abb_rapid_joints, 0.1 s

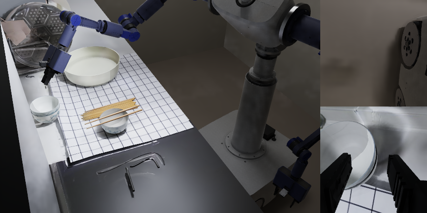R joints 4 71 84 -71 28 76 6, 945 -386 140, 67 14 -72, -1 -98 -20, 28. L joints 74 90 -79 -82 10 45 -17, 213 423 -405, 14 0 -99, 2 -100 1, 82. Base. Camera 1232 785 893, -47 -62 -63, -80 61 0
T_ROB_R: MoveAbsJ [4.4,71.4,83.7,-70.9,28.1,75.7,6.1], vmax, fine, tool0;
T_ROB_R: g_MoveTo 27.9;
T_ROB_L: MoveAbsJ [74.2,90.1,-78.6,-82.2,9.8,45.1,-17.3], vmax, fine, tool0;
T_ROB_L: g_MoveTo 82.0;
Set_base [0.0,0.0,0.0];

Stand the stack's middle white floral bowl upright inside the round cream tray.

T_ROB_R: MoveAbsJ [4.3,71.6,84.2,-70.9,27.8,75.7,6.0], vmax, fine, tool0;
T_ROB_R: g_MoveTo 28.5;
